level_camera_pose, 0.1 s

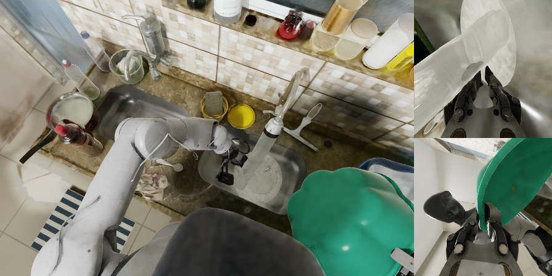R 334 447 -53, -77 2 64, 18 97 18, 6. L 171 933 209, 62 70 -35, -60 71 36, 3. Camera 872, 0 94 35, 100 0 0
R584612237423502564518597518006 L543733302562570465440571536003

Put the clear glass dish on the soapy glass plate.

R584612237423502564518597518000 L541736302561571464439571536000
